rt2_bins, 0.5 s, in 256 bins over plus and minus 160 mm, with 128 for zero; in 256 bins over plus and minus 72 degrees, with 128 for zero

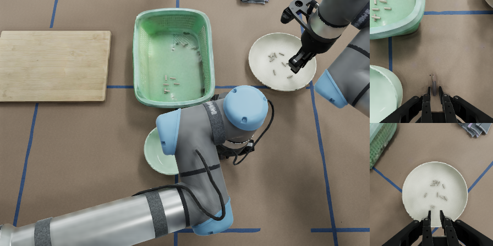R 630 -348 62, 0 0 -100, 64 -77 0, 26. L 391 -129 14, -1 0 -100, 0 -100 0, 25. Camera 189 -18 796, 35 -1 -94, -1 -100 1

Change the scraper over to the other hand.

0 128 128 128 128 128 128 178 128 128 127 128 128 129 254
